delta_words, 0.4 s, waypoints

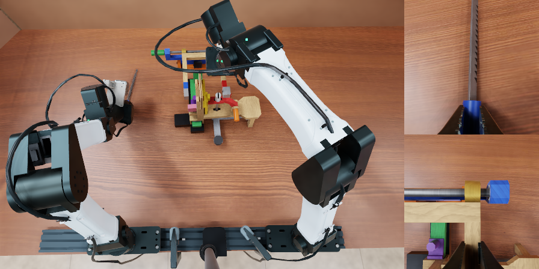R 54 583 392, -7 87 48, 100 4 7, 12. L -260 772 361, 9 75 66, 99 2 -16, 13. Camera 787, 0 95 31, 100 0 0

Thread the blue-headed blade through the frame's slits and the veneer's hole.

R right 0 close 12 L right 4 up 59 near 8 tipaway 3 cw 7 tipleft 3 close 13
